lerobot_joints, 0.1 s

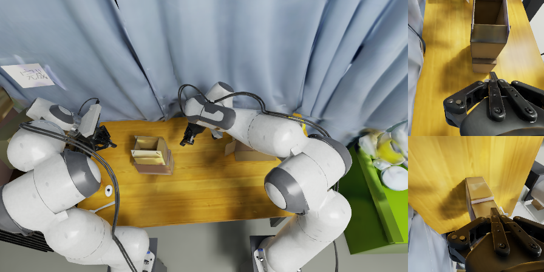R joints 33 7 -1 -123 43 128 -81, 430 86 235, -20 51 -84, -97 4 26, 0. L joints 0 -2 28 -131 -32 107 -45, 426 393 232, -3 -60 -80, -100 5 0, 0. Camera -134 10 1202, 53 -2 -85, -2 -100 0
{"right_j1.pos": 33.0, "right_j2.pos": 6.5, "right_j3.pos": -1.4, "right_j4.pos": -122.9, "right_j5.pos": 43.0, "right_j6.pos": 128.1, "right_j7.pos": -80.5, "right_grip.pos": 0, "left_j1.pos": 0.0, "left_j2.pos": -1.6, "left_j3.pos": 28.2, "left_j4.pos": -131.3, "left_j5.pos": -32.2, "left_j6.pos": 107.0, "left_j7.pos": -44.7, "left_grip.pos": 0}

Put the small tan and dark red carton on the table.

{"right_j1.pos": 33.8, "right_j2.pos": 7.3, "right_j3.pos": -1.1, "right_j4.pos": -123.4, "right_j5.pos": 44.0, "right_j6.pos": 130.1, "right_j7.pos": -80.2, "right_grip.pos": 0, "left_j1.pos": -0.6, "left_j2.pos": -1.1, "left_j3.pos": 27.5, "left_j4.pos": -132.3, "left_j5.pos": -32.9, "left_j6.pos": 108.5, "left_j7.pos": -44.1, "left_grip.pos": 0}
